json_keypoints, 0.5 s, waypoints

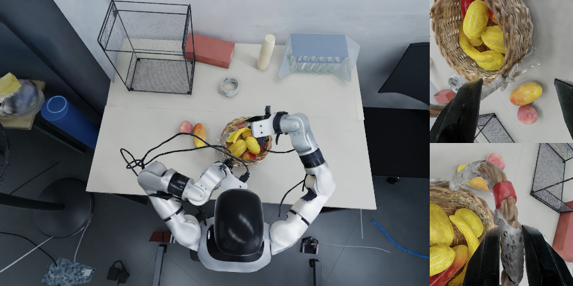R 361 -40 272, 24 74 -63, 81 19 55, 15. L 212 25 239, 42 -28 -87, -67 55 -50, 53. Camera 21 55 1039, 33 2 -94, 5 -100 0
{"right": {"points": [331.4, -128.5, 347.6, 346.7, -43.1, 262.9, 374.9, -36.4, 281.8]}, "left": {"points": [162.1, 58.4, 343.3, 187.6, 44.6, 221.3, 236.3, 4.6, 257.7]}}

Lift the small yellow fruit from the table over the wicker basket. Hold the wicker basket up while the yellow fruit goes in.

{"right": {"points": [329.2, -129.0, 329.1, 350.7, -41.8, 248.8, 366.9, -37.9, 259.9]}, "left": {"points": [164.7, 59.5, 341.5, 188.1, 45.2, 219.1, 238.2, 6.2, 255.0]}}
